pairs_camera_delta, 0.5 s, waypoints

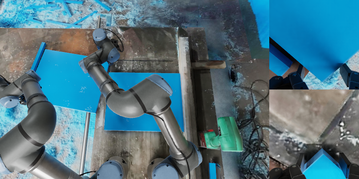R -190 -201 1237, 2 33 94, 56 78 -28, 61. L -717 60 1154, 2 34 94, 56 78 -29, 61. Camera 1106, -2 -33 -94

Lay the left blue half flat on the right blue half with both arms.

R: position x=-4 y=+2 z=-3 grip=+1 | L: position x=+4 y=-3 z=-2 rotation rx=+0.0 ry=+0.0 rz=-0.1 grip=-1
